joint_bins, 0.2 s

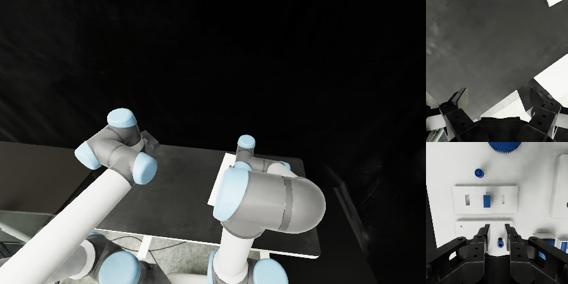R joints -189 -81 122 -130 -90 7, 475 -190 79, -1 0 -100, -27 -96 1, 21. L joints -204 -117 115 -90 -89 18, 335 247 307, 3 0 -100, -68 -74 -2, 85. Camera -127 -43 964, 70 1 -71, 3 -100 3

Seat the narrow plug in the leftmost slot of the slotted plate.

118 100 157 128 128 118 63 128 128 128 128 128 128 255
